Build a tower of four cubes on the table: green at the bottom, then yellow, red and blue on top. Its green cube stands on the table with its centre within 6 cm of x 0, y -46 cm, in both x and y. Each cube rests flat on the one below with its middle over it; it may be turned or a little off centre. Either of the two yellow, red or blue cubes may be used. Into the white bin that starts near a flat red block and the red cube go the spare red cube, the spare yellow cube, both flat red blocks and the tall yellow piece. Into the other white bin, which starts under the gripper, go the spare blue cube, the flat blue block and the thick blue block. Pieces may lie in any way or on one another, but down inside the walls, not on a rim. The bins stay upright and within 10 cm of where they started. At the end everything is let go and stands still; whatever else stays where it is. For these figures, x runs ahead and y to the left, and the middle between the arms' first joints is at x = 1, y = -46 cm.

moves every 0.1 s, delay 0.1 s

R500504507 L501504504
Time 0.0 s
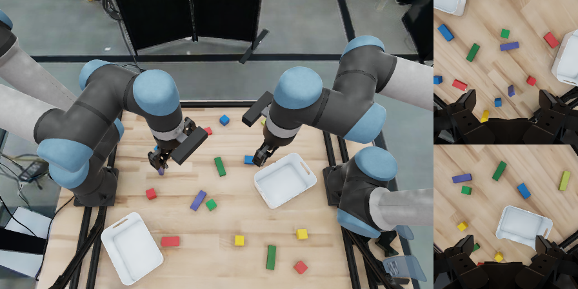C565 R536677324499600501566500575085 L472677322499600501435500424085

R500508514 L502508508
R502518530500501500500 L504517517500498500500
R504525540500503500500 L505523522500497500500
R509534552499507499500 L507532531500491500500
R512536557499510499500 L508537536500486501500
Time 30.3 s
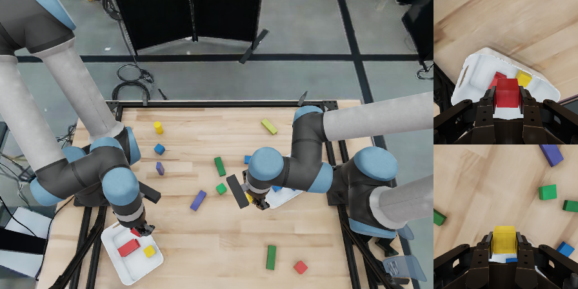C565 R526727309500600500455500589028 L437727277491597480590499457028

R443521536500489500490 L489530451499478501490
R452530530500493500490 L491538462499486501490
R473534517500497500490 L496538482500495500490
R486530509 L498532492
R498518501 L500518501
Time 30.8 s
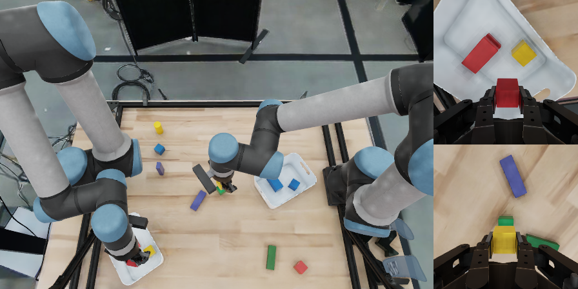C565 R504738322500600500443500582028 L434740258496597476598500482028

R500509501 L500509502
R502502500 L500501502
R502502500
R502501499
R502501499
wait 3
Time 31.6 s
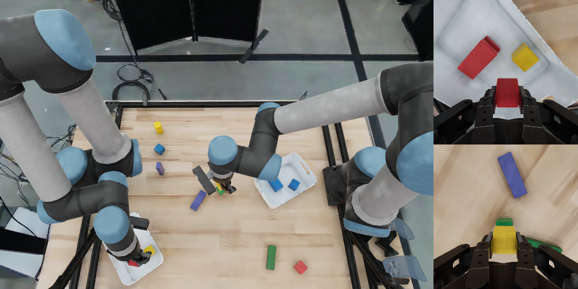C565 R503741322500600500443500582028 L434743259496597476598500482028

hold
R500505500 L500508500
R500511500 L500516500
R500514500 L500521500
R500513499 L500519500
R500508500500499500522 L500512500500500500516
R500505500500499500522 L500507501500500500516
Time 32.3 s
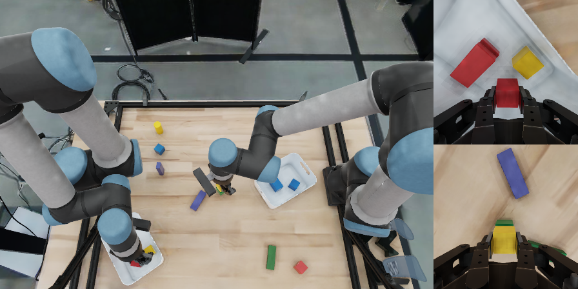C565 R503745322500600500443500582028 L434750259496597476598500482028

R500502500500500500522 L500502500500500500516
R500502499500500499513 L500501500500500500511
hold
hold
hold
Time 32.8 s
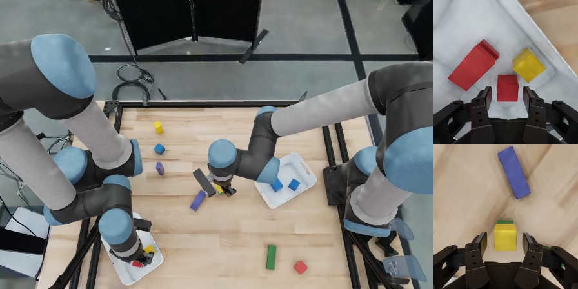C565 R503746322500600500442500582050 L434751259496597476598500482044

hold
R500494500 L500491500
R500488500 L500482500
R502479498 L501463503
R503475496 L502451506
R512476486500503501500 L509449524500500500500
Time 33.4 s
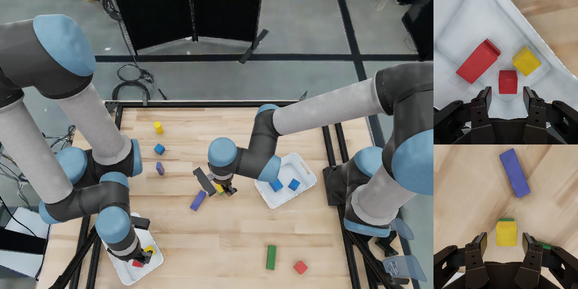C565 R504742322501600500442501582050 L434743260496597477598500482044

R520482477500505501500 L515457540
R530489466500513501500 L520473559502500500500
R535493461501519500500 L521482565503500499500
R537496459500526500500 L519493571505500499508
R537497459500528500500 L518496571504500499508
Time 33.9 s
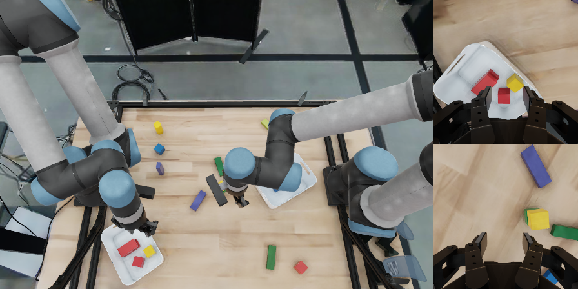C565 R516736309500600500458500591050 L440729282496598480598500482044

R537498460500530500500 L515498571504500499508
R538498459500530500500 L514498570504500499500
R537498460500530500500 L510498569504500499500
R537498460500530500500 L509498569504500499500
R537498460500530500500 L506499569504500499500
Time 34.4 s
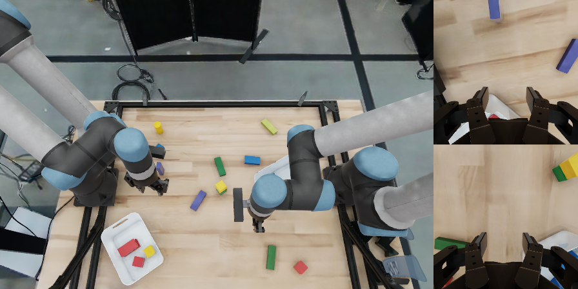C565 R533735292500600500503500600050 L445728314497599487598500482052

R538498461500530500500 L505499569504500499500
R537499461500530500500 L502499569504500499500
R537499461500530500500 L501499570504500499500
R537499461500530500500 L498499570504500499500
R537498461500529500500 L497499571504500499500
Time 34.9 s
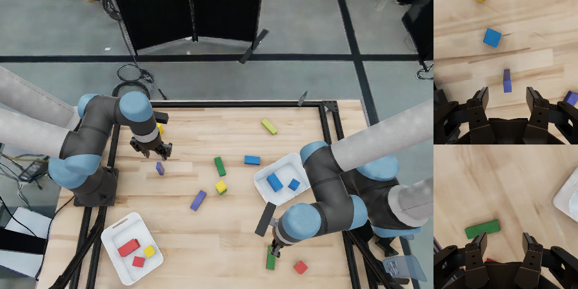C565 R549735274500600500549500587050 L446728346499600494598500482052

R538502461500525500500 L494499571504500499500
R538505461500521500500 L492500572504500499500
R532512467500513500500 L490508566
R525517473500508499500 L490515560
R515520485 L493522539
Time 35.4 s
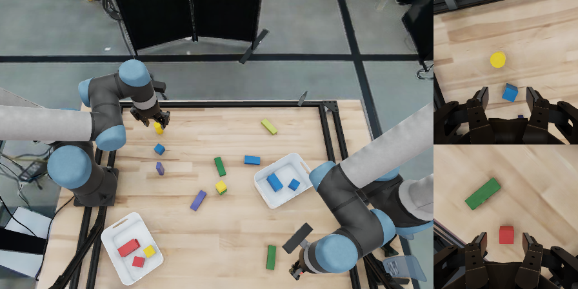C565 R565737258500600500575500566050 L441730377500600499598500482052

R509519492 L496523522
R503511498 L499516507
R502505499 L499507503
hold
hold
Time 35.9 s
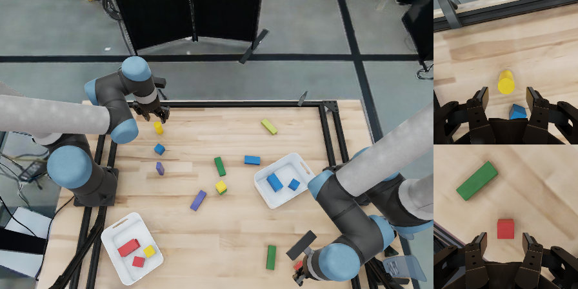C565 R569743255501600500576500565050 L440737385500600499598500482052

hold
R500507500 L500507500
R500515500 L500515500
R500525500 L499525500
R501530501 L499530500
R501527501 L499527500
R501520501 L499521500
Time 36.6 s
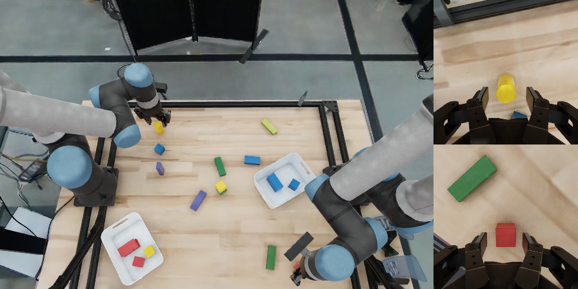C565 R569751255500600500576500565050 L440745385500600499598500482052

R500509500500500500460 L499509500501500500460
R500504500500500500460 L499503500501500500460
R500499500500500500460 L499498500500500500460
R500498500500500500469 L500498500499500500464
R500494500500500500472 L500496500500500500473
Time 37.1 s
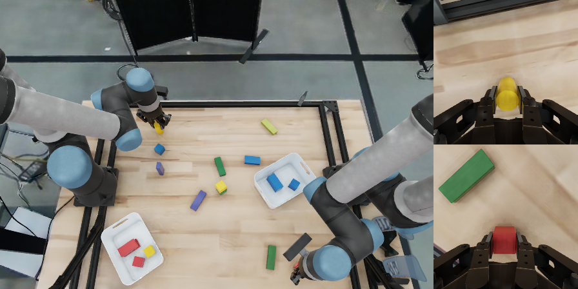C565 R569755255500600500576500565028 L439748385500600500598500482027

R500493500500500500472 L501494500500500500473
R499493500500500500472 L500495500500500500473
R499497500 L501497500
R498499499
R498499499
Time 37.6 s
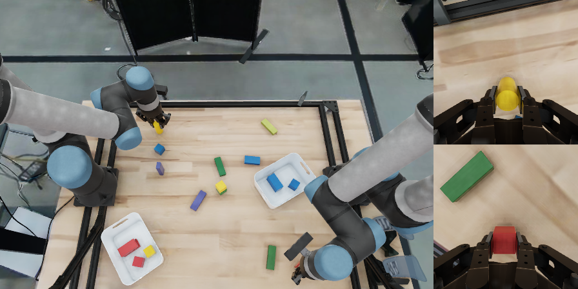C565 R569753255501600500576499565028 L439747385499600499598500482027

R498499499
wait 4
R500494500 L500491500
R500489500 L500482500
R499476501 L503462495
R498468502 L505450489
R491461509 L511445471501497500490
R485462516 L515452456501496500490
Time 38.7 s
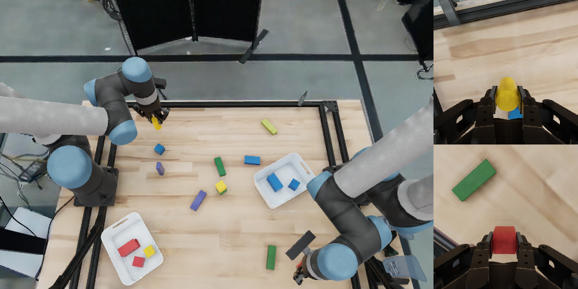C565 R569744256501600500576499565028 L441733382499600499598501483027

R474467527500501501490 L517466442502494500490
R468473534 L515476438502494500490
R463482540500502500490 L510487435502493501490
R462487541 L506492434501493501490
R461493541500502500490 L501497435501493501490
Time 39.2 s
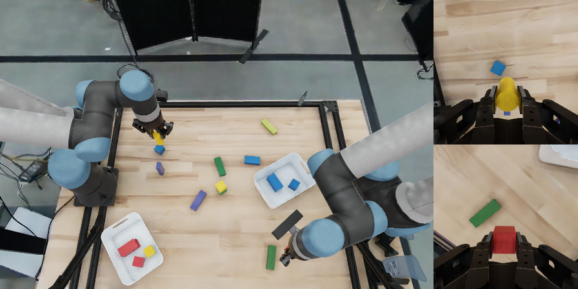C565 R556731269500600500577500564028 L448720356499600501600501492027

R461495542 L498500436502493501490
R461497543500502500490 L493501437502493501490
R460497543 L490502438502493501490
R460498543500502500490 L486502439502493501490
R460498543 L483502440502493501490
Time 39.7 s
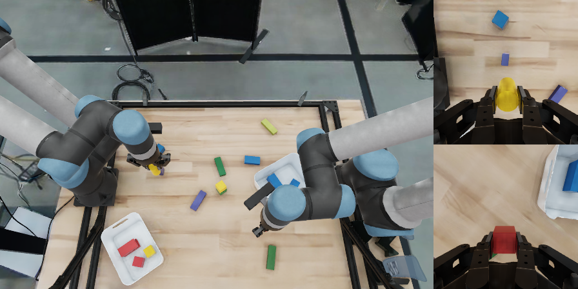C565 R536729289500600500578500562028 L446719324497600504600503504027

R460498543500502500490 L478502441502493501490
R460498543 L475502441502493501490
R460498544500502500490 L471504442502493501490
R460498544 L467504442502492501490
R461499542500502500490 L463512446502493501490
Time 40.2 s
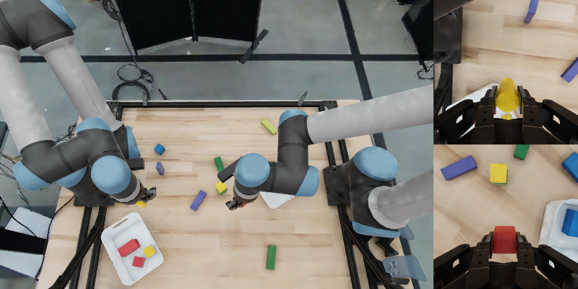C565 R519728306500600500579500561028 L437719299495600505599504514027

R462500541 L461520448502494501490
R469506534 L469536462502497501490
R475511528 L477545474
R486516515 L489544490
R493516509 L495536497
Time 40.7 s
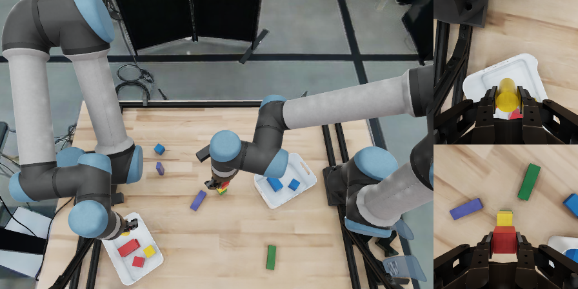C565 R504730320500600500580500560028 L424732280494600507598505521027

R499511503 L500520501
R500506502 L500510502
R501502500 L500502501
R501502500 L500501502
R501502500
R501502500
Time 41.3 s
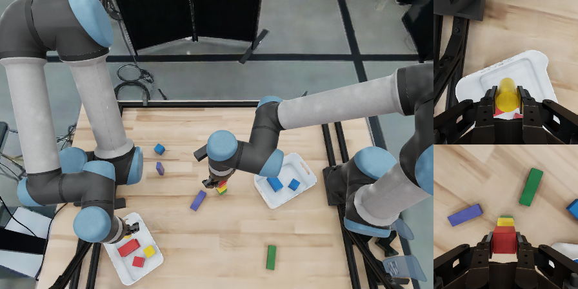C565 R503733322500600500580500560028 L424739280494600507598505521027

hold
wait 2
R500505501 L500509500
R500510501 L500517500
R500512501 L500521500
R500512500 L500519500
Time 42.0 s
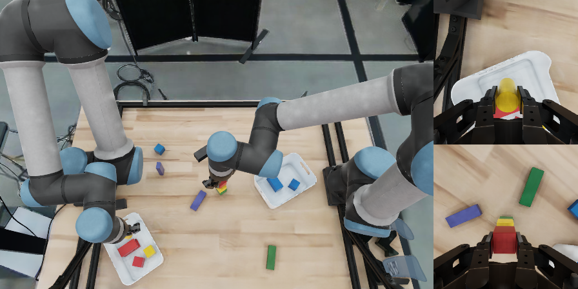C565 R503736322500600500580500560028 L424743280494600507598505521027

R500508500500500500522 L500512500500499500516
R501505500500500500522 L500506501500499500516
R501501500500500500522 L500501500500499500516
R501501500500500500513 L500500500500500500511
hold
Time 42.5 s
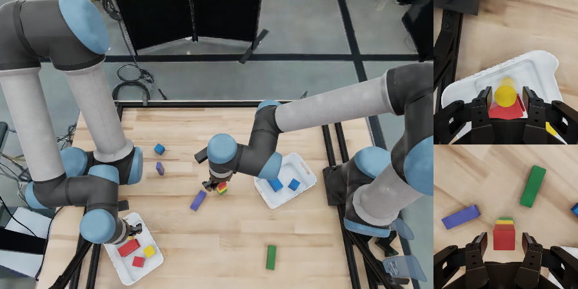C565 R503738322500600500580500559050 L424747280494600507598505522043

hold
hold
hold
R500495500 L500491500
R500489500 L500482500
R500480501 L501467501
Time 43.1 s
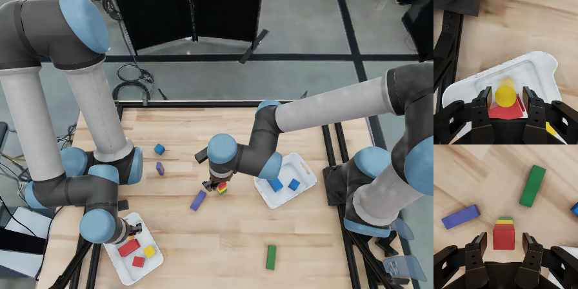C565 R503737322500600500580500559050 L424745280494600508598505522043

R501474502 L502459501
R507476508500496500500 L512464513499502500500
R513481514500493500500 L521475524499504500500
R521492522500485500500 L532490542498510500500
R526498525500479501500 L535496550497516499500
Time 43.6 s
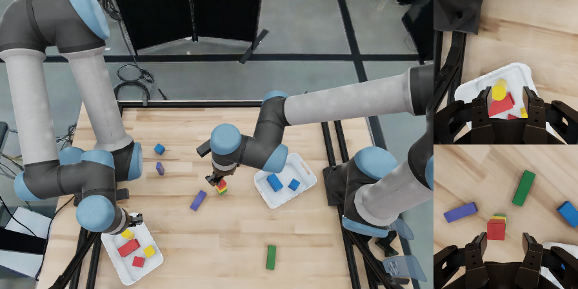C565 R507729325501600500577500564050 L428732287494600507598505518043

R531507529500473501500 L534501558497520499511
R532510530500471501500 L530502558497521499511
R533513531500470500500 L525503559497520500510
R533513531501470500500 L522504559497520499500
R533514530501471500500 L516503560498519499500
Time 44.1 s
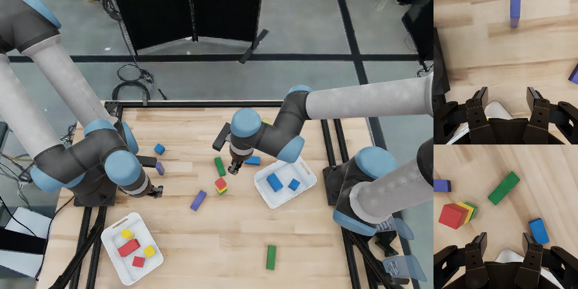C565 R522734340501600500539500592050 L442732315496600503599504485053

R532516529500472501500 L513503560498519499500
R527518525500479500500 L508503561499519499500
R522519522500486500500 L506504560498518499500
R514517514501494500500 L502504560498518499500
R508516508 L499506561498517499500
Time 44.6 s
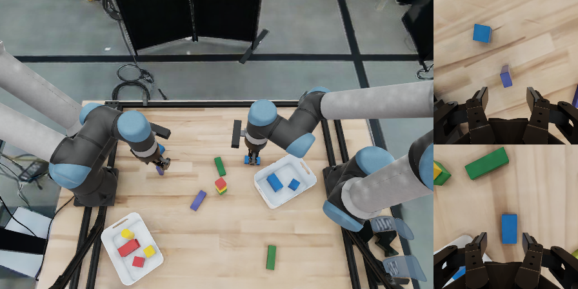C565 R533742351500600500510500600050 L445733342499600500591501457053

R503509502 L495512557499513499500
R501504501 L494518552500509499500
L495523534500504500500
L496524520
L498516506
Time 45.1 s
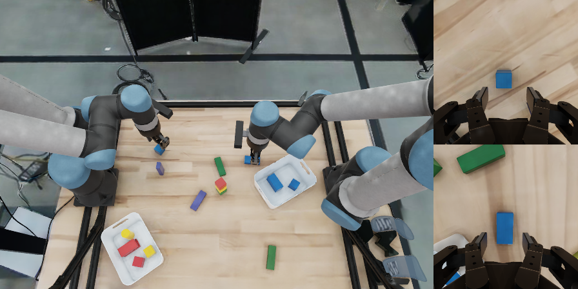C565 R534744352500600500510500600050 L443740361500600500584500446053

L498507503
hold
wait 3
R496507501 L500508500
R492515501 L500515500
R491524501 L500526500
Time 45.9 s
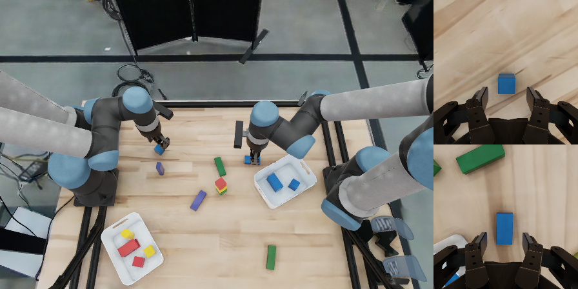C565 R533746352500600500510500600050 L442745362500600500584500446053

R492528501 L500530500
R495526500 L499527500
R498521499 L499520500
R500510498500500500460 L500509500500500500460
R500504498499500500460 L500503500500500500460
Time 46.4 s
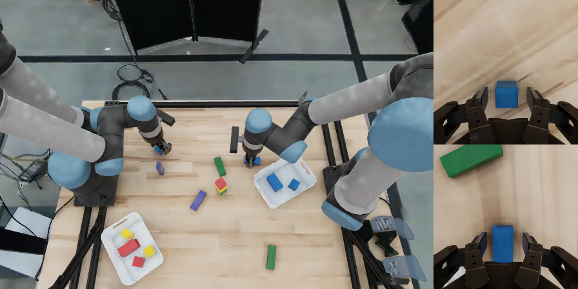C565 R531756352500600501510499600048 L442755362500600500584500446053

R500499499499500500460 L500498500500500500460
R500498499500500500469 L500497500500500500463
R500494499500500500472 L501495500500500500472
R499493499500500500472 L501493500500500500472
R500494499500500500472 L502495500500500500472
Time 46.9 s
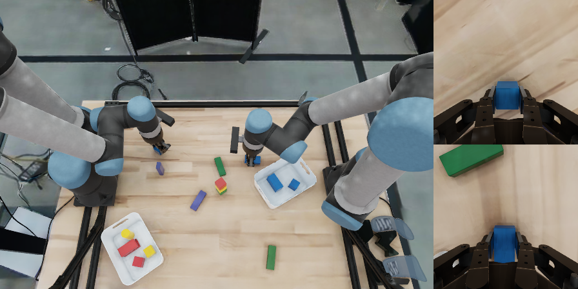C565 R531754352500600500510500600028 L442754362499600500584500446028

R499497500 L502497500
L502499500
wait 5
R499494500 L501492500
R499488500 L501484500
R499475500 L505467498
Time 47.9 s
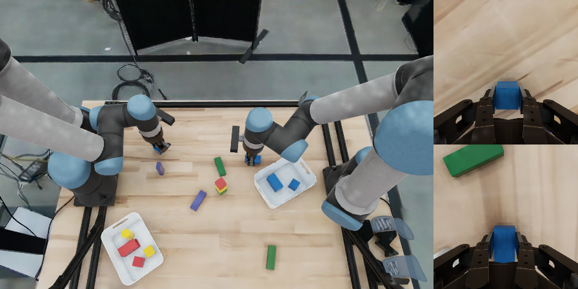C565 R531753352500600500510500600028 L442752362499600500584500446028

R500467499 L508456495
R502455497500504500490 L523450484500504499490
R505450494500509500490 L535454475500507499490
R512452486500520500490 L548465465500511500490
R518460480500528501490 L552473462500511500490
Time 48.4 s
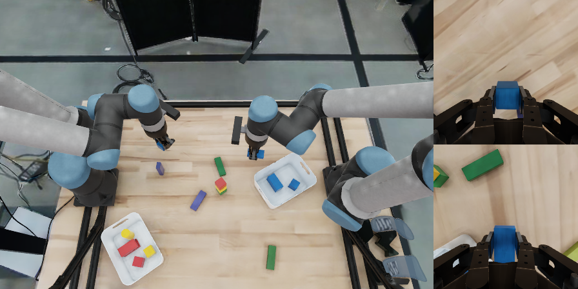C565 R533733350500600500520500598028 L453731355500600500580500440028

R526472472500533501490 L556482459500512500490
R530480467500534500490 L557485459500511500490
R534491463500534499490 L558489458500512501490
R534497463500534500490 L558489458500512501490
R532509466500531500490 L558490458500511500490
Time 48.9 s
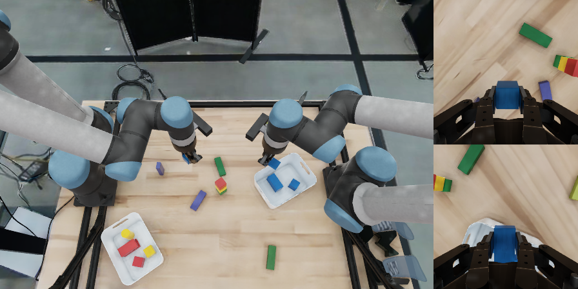C565 R545724338500600500564500577028 L477725339500600500569500428028

R528516470500529500490 L557490459500510500490
R520528478499520499490 L549496464500507500490
R514533485500513500490 L542502469500504501490
R507531493500505500490 L525512481
R504525496 L515517489
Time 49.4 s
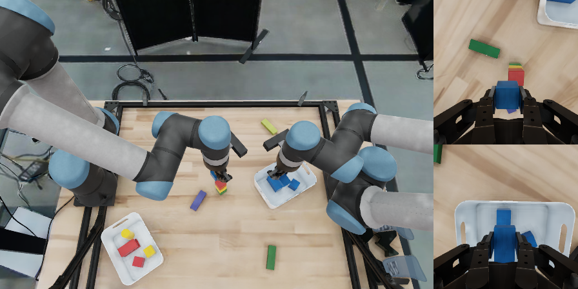C565 R555735328499600501586500550028 L502723323500600499560500420028

R501514499 L504514496
R502507499 L501507498
R501501499 L499502499
L499502500
R501502499 L499502500
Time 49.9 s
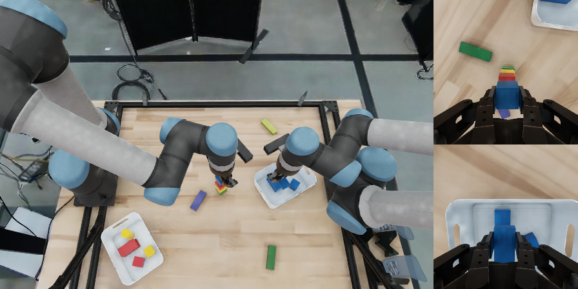C565 R555738327500600501587500550028 L503726322500600499560500420028

L499502500
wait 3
R500509500 L499506500
R500517500 L499510500
R500522500 L499513500
R501520500 L500513499
R501512500499500500516 L500509499500501500522
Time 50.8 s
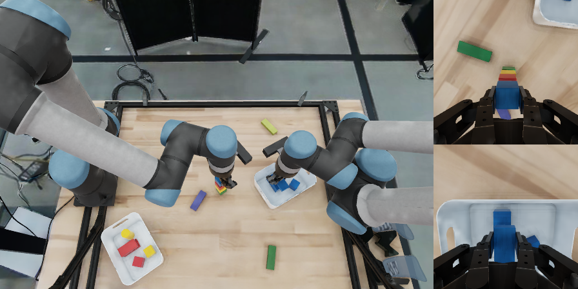C565 R555744327500600501587500550028 L503729322499600499560500420028

R501506500499500500516 L500505500500501500522
R500501500500500500516 L500501500500501500522
R500501500500500500509 L500501500500500500516
hold
hold
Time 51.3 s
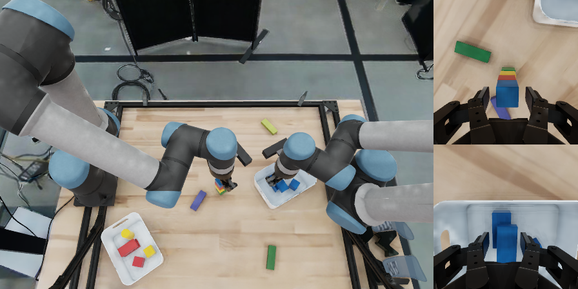C565 R555746327500600500586500550044 L503731322499600499559500420050

hold
hold
R500491500 L500495500
R500482500 L500490500
R507462500501500500540 L500479500500500500535
R513450500501500500540 L501471500500500499535
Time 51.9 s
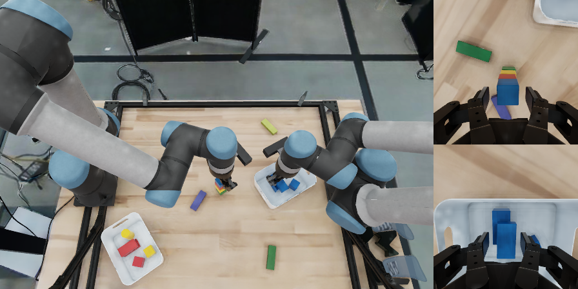C565 R556742327500600500587500550045 L502729322499600500560500420051

R523441500501500500538 L501464500500500499534
R529443500500500500525 L501463500500500499522
R526455501500500501512 L501469500500500500509
R518467502 L502476500
R508484501 L502487500
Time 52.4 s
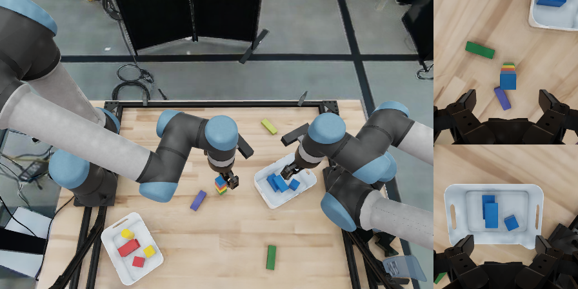C565 R567720327501600500586500550084 L502716322499600500559501420085

R503492501 L501493500
R499498501 L501497500
R499498501 L501497500
R499498501 L501497500
R499498501 L501497500
hold
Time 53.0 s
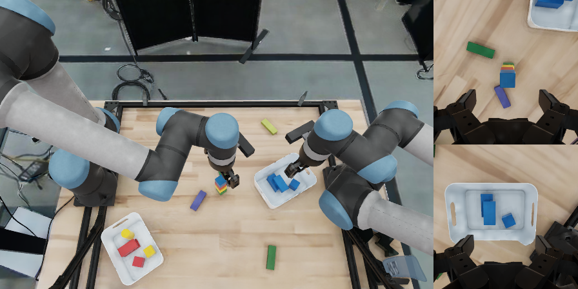C565 R568717327500600500586500550084 L503714322499600500559500420085

hold
hold
hold
hold
hold
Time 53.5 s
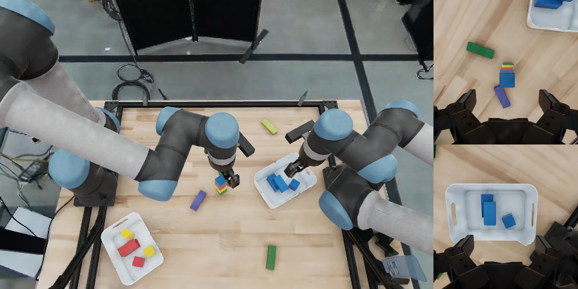C565 R568717327500600500586500550084 L503714322499600500559500420085

hold
hold
hold
hold
hold
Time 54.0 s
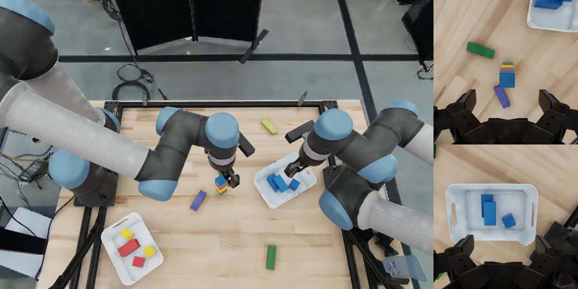C565 R568717327500600500586500550084 L503714322499600500559500420085

hold
hold
hold
hold
hold
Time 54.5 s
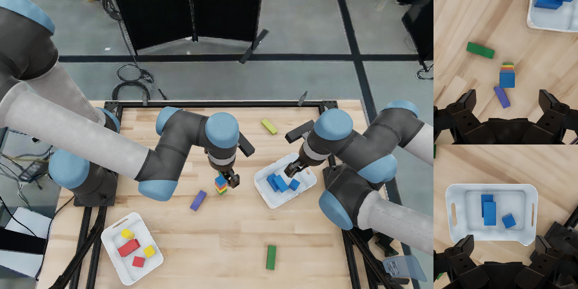C565 R568717327500600500586500550084 L503714322499600500559500420085

done
